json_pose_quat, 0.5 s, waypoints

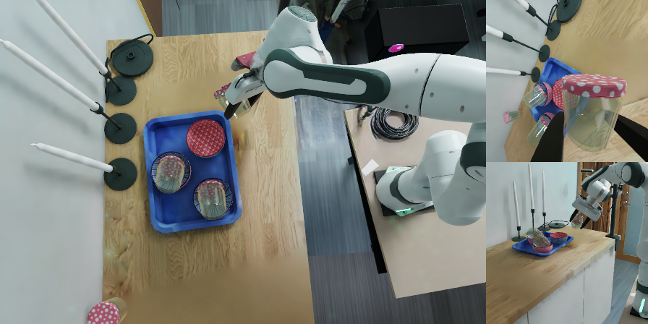R 544 -288 148, 48 30 -82, -70 -43 -57, 77. Camera 577 32 1020, -3 -18 -98, -99 14 0
{"arm": {"position": [0.544, -0.288, 0.148], "rotation": [0.260, -0.835, 0.464, -0.142], "gripper": 0.077}}

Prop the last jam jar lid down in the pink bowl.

{"arm": {"position": [0.624, -0.229, 0.167], "rotation": [0.369, -0.722, 0.576, 0.103], "gripper": 0.035}}
